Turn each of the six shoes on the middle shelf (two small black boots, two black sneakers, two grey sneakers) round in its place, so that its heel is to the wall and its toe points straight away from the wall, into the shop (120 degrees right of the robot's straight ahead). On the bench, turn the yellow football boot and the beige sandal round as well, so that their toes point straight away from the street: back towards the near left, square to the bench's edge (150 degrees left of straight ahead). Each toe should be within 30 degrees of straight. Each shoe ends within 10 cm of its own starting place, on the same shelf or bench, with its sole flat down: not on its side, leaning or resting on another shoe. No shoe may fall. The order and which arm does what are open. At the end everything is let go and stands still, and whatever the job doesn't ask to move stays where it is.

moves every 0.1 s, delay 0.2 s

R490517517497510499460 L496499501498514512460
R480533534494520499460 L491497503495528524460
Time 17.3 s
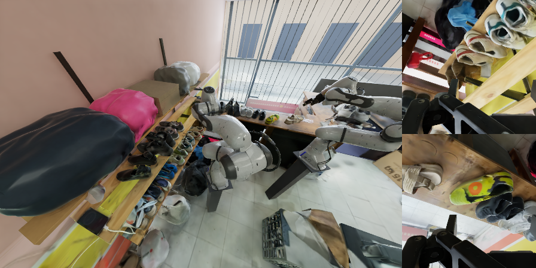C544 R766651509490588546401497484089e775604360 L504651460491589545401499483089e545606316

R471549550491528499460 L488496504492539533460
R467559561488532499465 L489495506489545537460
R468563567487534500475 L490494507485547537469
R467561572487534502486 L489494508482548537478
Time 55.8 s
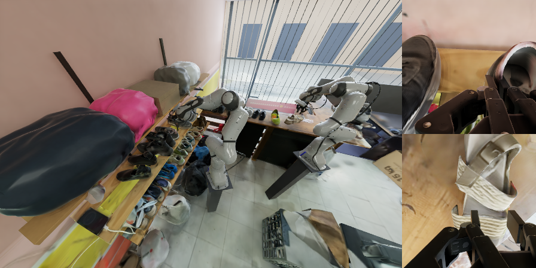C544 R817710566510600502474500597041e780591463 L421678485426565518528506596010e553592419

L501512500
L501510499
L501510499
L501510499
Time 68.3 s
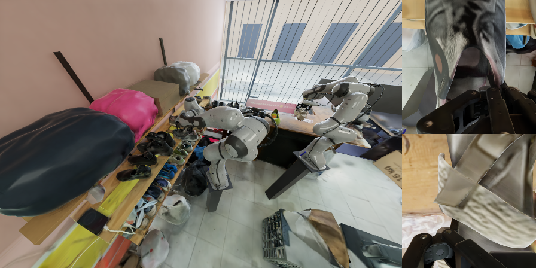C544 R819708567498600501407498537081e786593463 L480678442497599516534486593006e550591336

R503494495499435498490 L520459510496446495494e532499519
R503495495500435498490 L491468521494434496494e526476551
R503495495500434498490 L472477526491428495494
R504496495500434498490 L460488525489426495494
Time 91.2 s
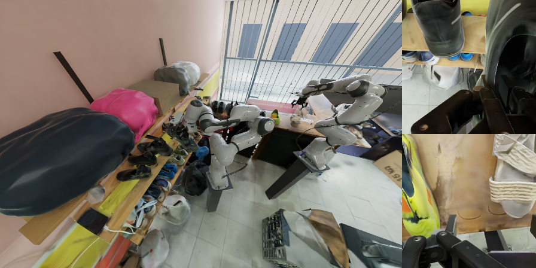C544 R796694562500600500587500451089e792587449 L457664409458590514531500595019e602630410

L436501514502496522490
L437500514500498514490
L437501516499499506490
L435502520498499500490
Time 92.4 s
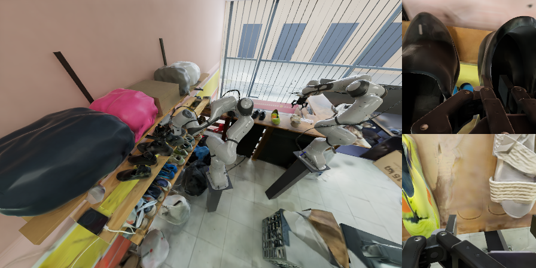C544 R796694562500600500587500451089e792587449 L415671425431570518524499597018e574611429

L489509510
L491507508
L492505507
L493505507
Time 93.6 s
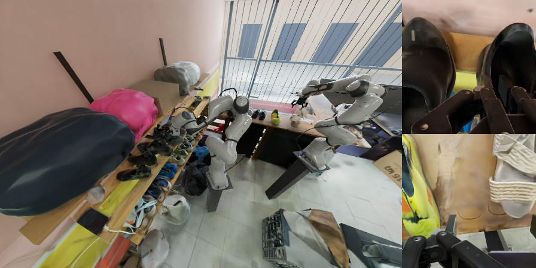C544 R796694562500600500587500451089e792587449 L411673428428568517523500597018e569609431

L500504502
L500504502
L501504502
L501504502
L501504502
L501503502
L501503502
L501503502
L501503502499501499524
L501503502499501499524
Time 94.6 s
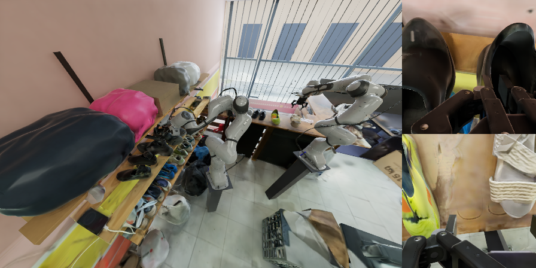C544 R796694562500600500587500451089e792587449 L411673428428568517523500597018e568609431

L501503502499501499524
L501502500500500499516
L501499498500500500508
L501497496
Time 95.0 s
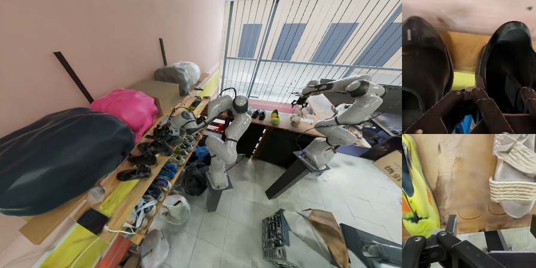C544 R796694562500600500587500451089e792587449 L411675429429569517524500597038e568609431

L501496496
L501496497
L501496497
L501496497
L502497497
L502498497
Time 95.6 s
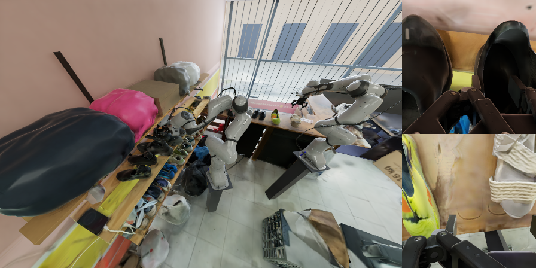C544 R796694562500600500587500451089e792587449 L411675429429569518524500597042e567608431

L510492496
L519486495
L535484490499500496500
L549486486499499493500
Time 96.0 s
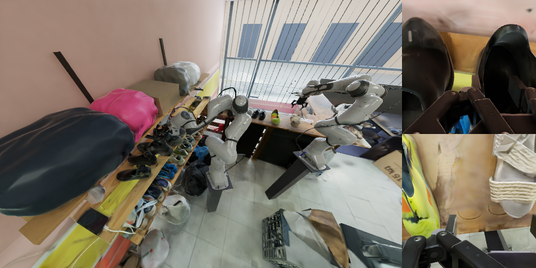C544 R796694562500600500587500451089e792587449 L411673428429568518524500597042e569608430

L562491480499498492500
L570494474499497494500
L572493465498496495500
L572490458497496496500
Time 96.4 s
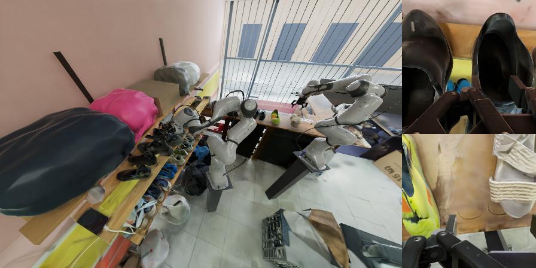C544 R796694562500600500587500451089e792587449 L423668426434573519527499596042e581612422

L560480445494496496500
L547472436493496496500e534565496
L522471428492496497500
L500473424491495497500
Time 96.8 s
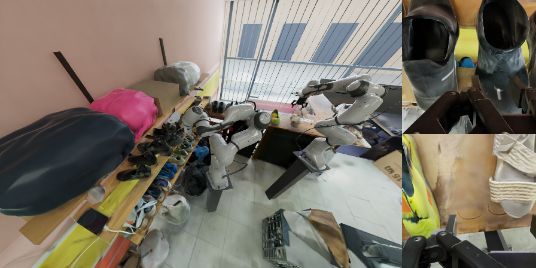C544 R796694562500600500587500451089e792587449 L442664416439577517529501596042e598625412

L492484444493496497500
L491493465495497496500
L494498486497499496500
L496500497498500497500
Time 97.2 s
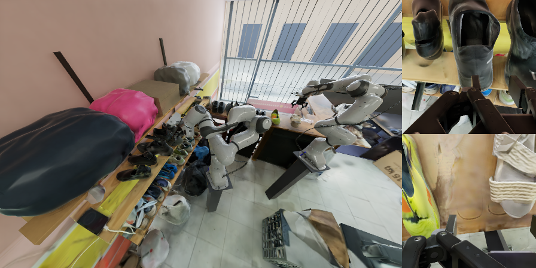C544 R796694562500600500587500451089e792587449 L445656397439578510525508596042e600631415

L498500500
hold
hold
L498501499
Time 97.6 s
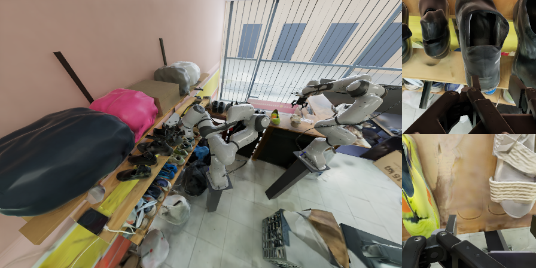C544 R796694562500600500587500451089e792587449 L444656395439579509525509596042e597629418

L498501498
L499501498
hold
hold
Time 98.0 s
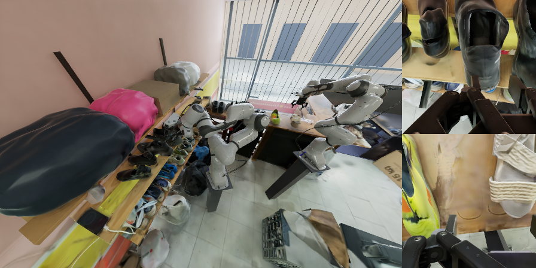C544 R796694562500600500587500451089e792587449 L444656395441580508525509596042e597628418

hold
hold
L484504505500500509540
L467509510501501517540
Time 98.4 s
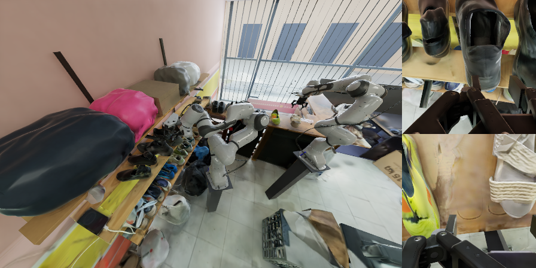C544 R796694562500600500587500451089e792587449 L443656395441580508525508596042e596627418

L450516515501501524540
L444524516501501525535
L447530513499500516526
L450534509497498505518
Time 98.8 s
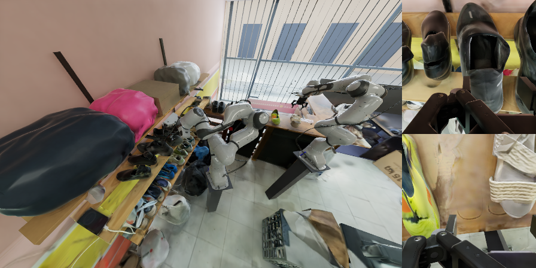C544 R796694562500600500587500451089e792587449 L433656398428569509525513596067e594623418

L456537505496496491509e427436510
L459535501496494483500
L464530496496494483500
L470527496498493485500
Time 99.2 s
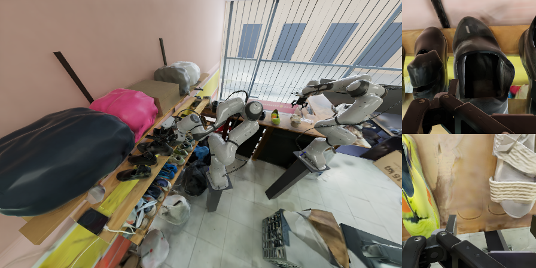C544 R796694562500600500587500451089e792587449 L422665402425566507525518595089e581607417

L481519499500495491500
L490511501501496495500
L497505501501496498500
L501502501501496500500
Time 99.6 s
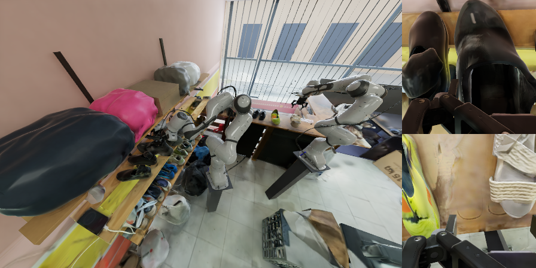C544 R796694562500600500587500451089e792587449 L413673401436576502525518595089e565599422

L502501500500496500500
L502501499500496501500
L502500498500497501500
L502500498
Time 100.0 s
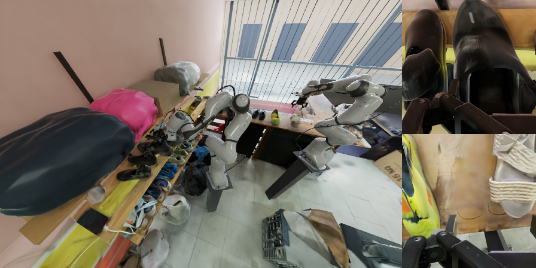C544 R796694562500600500587500451089e792587449 L412673402437577503525517595089e563598422

L502500498
L502500498
L502500498
L502500498
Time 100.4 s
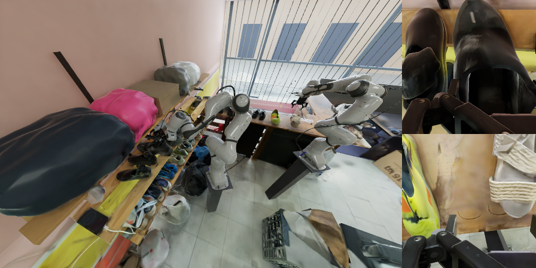C544 R796694562500600500587500451089e792587449 L412673402437577502523517596089e563598422

L502500498
hold
hold
hold
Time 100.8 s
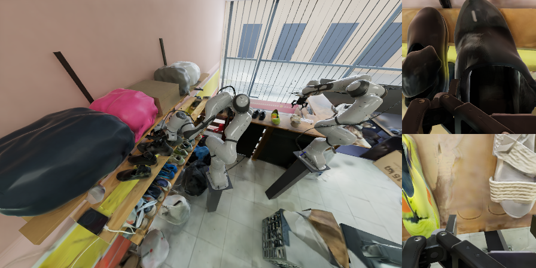C544 R796694562500600500587500451089e792587449 L413674401436577501522518596089e563599423

hold
hold
hold
hold
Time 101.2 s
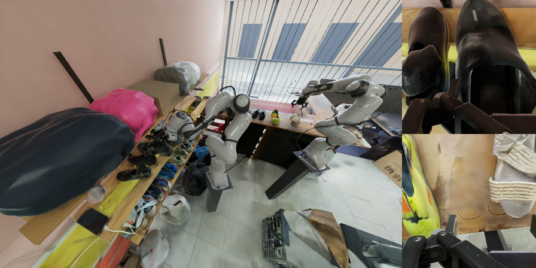C544 R796694562500600500587500451089e792587449 L413674401436577500522518596089e564599423

hold
L499499500501500500460
L499499500500500500460
L499500501500501500460
L500501501500501499460
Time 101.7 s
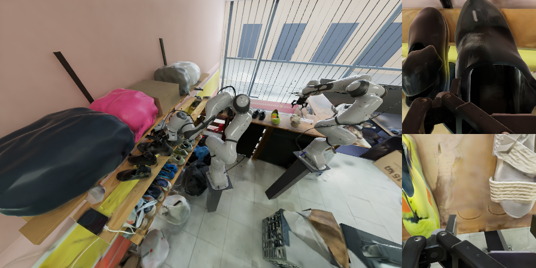C544 R796694562500600500587500451089e792587449 L413673401436577500522518596083e564599423

L500501501500501499460
L500501501500501499460
hold
hold
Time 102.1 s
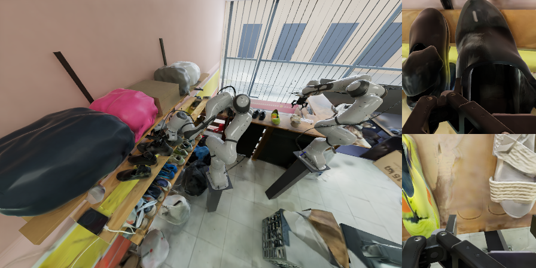C544 R796694562500600500587500451089e792587449 L413673401436577501522518596079e564599423

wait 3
L500501501
hold
L500501501
L500501501
L499501502
L499501502
L499501502
L499501502
L499501502
L499501502
L499501502
L499501502
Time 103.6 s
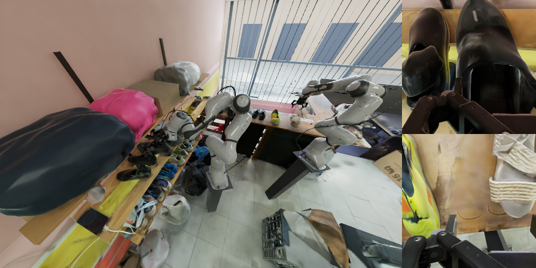C544 R796694562500600500587500451089e792587449 L413673401436577501523518596079e564599423

L514496498499500495490
L529491494498500491490
L548491486496501484490
L562490480494502480490
L572491474492502479490
L575492470490503479490
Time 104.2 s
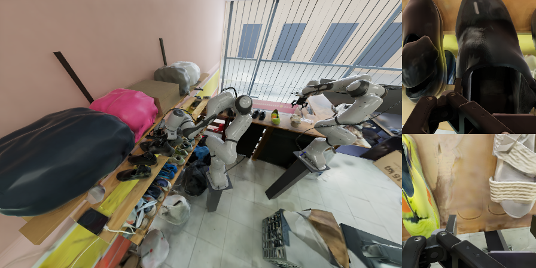C544 R796694562500600500587500451089e792587449 L419673400448585502531516594079e567601423

L579495467489502480490
L581498465488501481490
L583490465489500485490
L583480465490500489490
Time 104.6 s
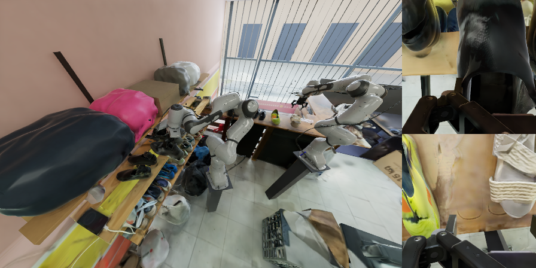C544 R796694562500600500587500451089e792587449 L441672394473596497542514590078e576608424

L578462466491505493490
L571446467492511496490
L544443470494530499490
L519443475496547499490
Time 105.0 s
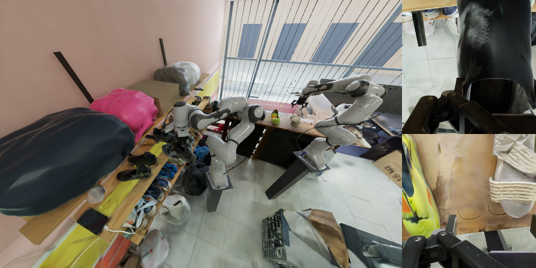C544 R796694562500600500587500451089e792587449 L466668384493599490547513587078e585616423

L495454482498560499490
L481464487501566498490
L471475493503569497490
L463482496505570498490
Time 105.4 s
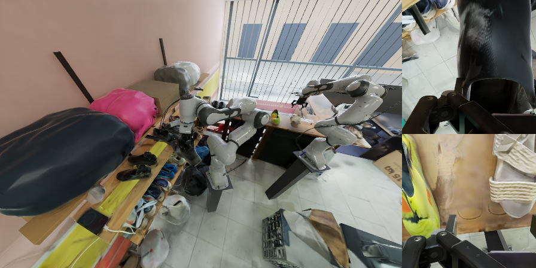C544 R796694562500600500587500451089e792587449 L476654375493599488581513557078e591617415

L459488500505571499490
L458490503506571499490
L459492508506571504490e480464424
L460492511508570508490e483474425
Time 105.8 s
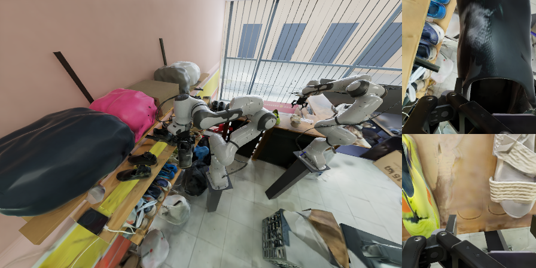C544 R796694562500600500587500451089e792587449 L470652372494600497599506491078e590605397

L463493516509569514490
L466494520510568519490
L470495523508568522490
L474498525506568524490
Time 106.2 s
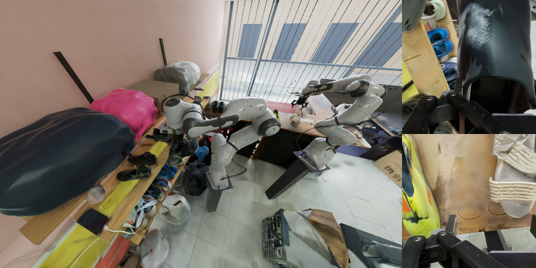C544 R796694562500600500587500451089e792587449 L462653374494599509570511429078e585597378

L478503529503568526490
L481506532502567528490
L468512537503557532490
L455515540506547535490
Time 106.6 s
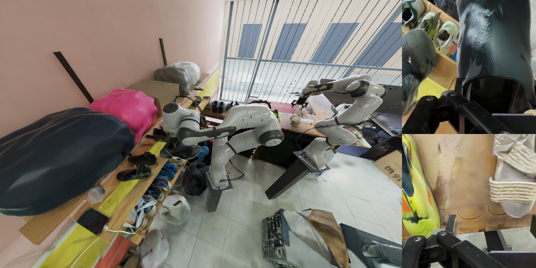C544 R796694562500600500587500451089e792587449 L456654378488597520505521402078e584597362

L444515540510529535490
L439512538513515533490
L440506535515504532490
L442500532515498530490
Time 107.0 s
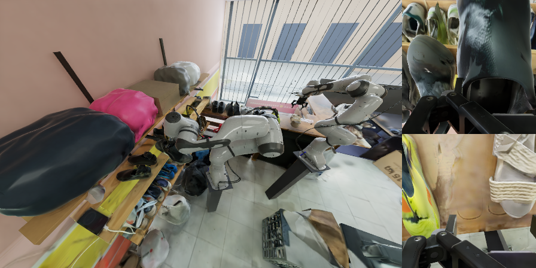C544 R796694562500600500587500451089e792587449 L443661386471590532457517411078e580599349

L446496531516495528490
L448494531516494527490
L450495529514493523490
L451495527512492519490
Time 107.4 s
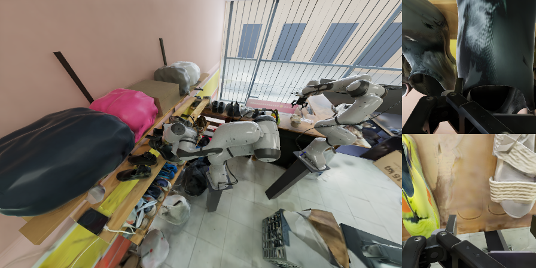C544 R796694562500600500587500451089e792587449 L426664392448575540452514413078e572597342

L454497525508492512490
L456498523504493506490
L465502518502495501490
L472503514501495499490
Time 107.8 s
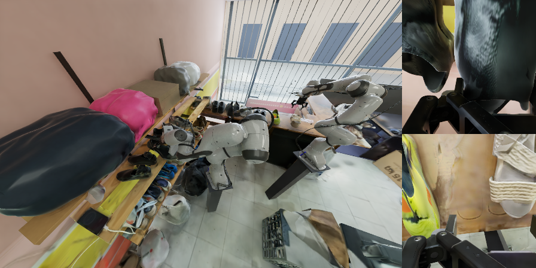C544 R796694562500600500587500451089e792587449 L415666399435563543455513412078e557592338

L479505510502495498490
L485507508502495498490
L489503506503496499490
L493501505504496499490
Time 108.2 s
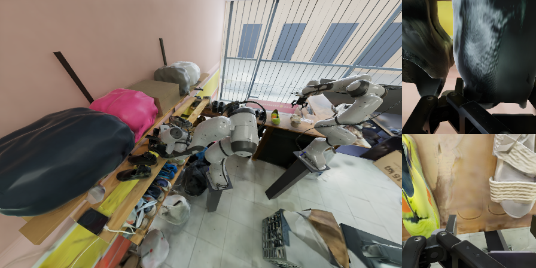C544 R796694562500600500587500451089e792587449 L409670402437566540455511411077e546586343

L494501504504496499490
L495501504504496499490
L495501504504496499490
L495501504504496499490
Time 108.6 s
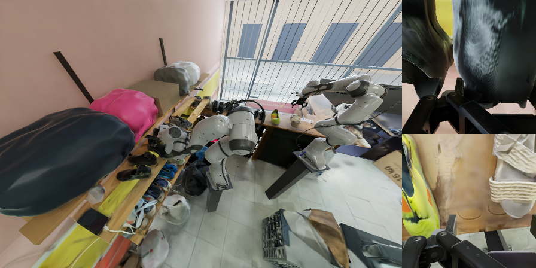C544 R796694562500600500587500451089e792587449 L408671403437567540455510411077e544586344

L496501504504497500490
L497500504503498500490
L498500504
L500500504
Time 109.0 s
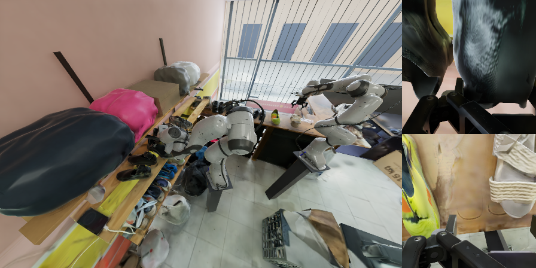C544 R796694562500600500587500451089e792587449 L407671403437566540457513410077e543585344

L500500504
L501500503
L501500503
L501500503
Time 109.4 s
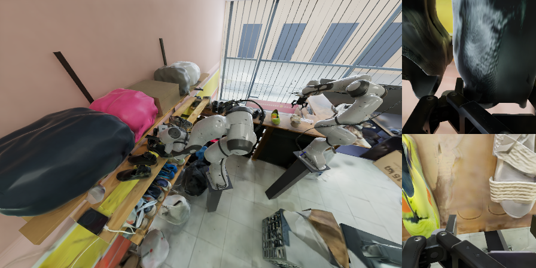C544 R796694562500600500587500451089e792587449 L406671403436566540458514410077e542585343

L502500503
L502500502
L502500502
L502500502
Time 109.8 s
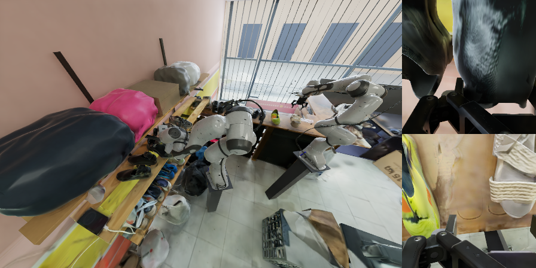C544 R796694562500600500587500451089e792587449 L406671403436566540459514410077e541585343

L502500502
L502500502500500500514
L502500502500500500512
L502500502500500500512
L502499501500500500506
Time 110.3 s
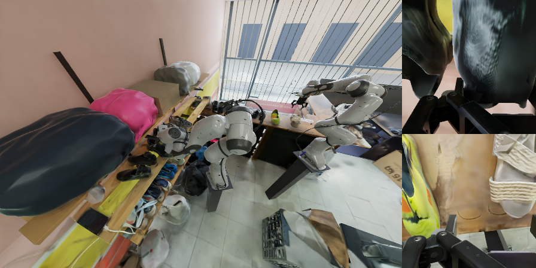C544 R796694562500600500587500451089e792587449 L406671403436566540459514410080e541585344

L501498498
L501498498
L501498498
L501498498
L501498498
L501498498
L501498498
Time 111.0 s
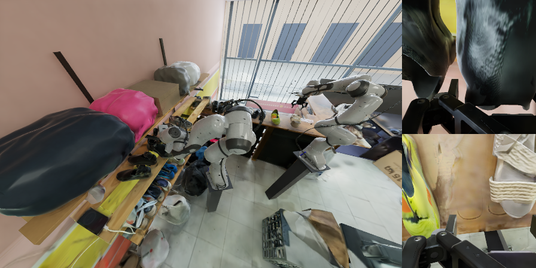C544 R796694562500600500587500451089e792587449 L406671404436566540459514410089e541585344

L509489493502499504500
L518480488504499507500
L532471476502497507500
L544466466500496505500
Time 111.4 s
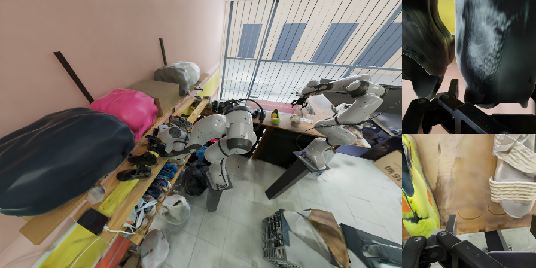C544 R796694562500600500587500451089e792587449 L407670403435565539459514410089e544586344

L554475449493492496500
L559487437488488488500
L561498427484483483500
L560506423482480480500
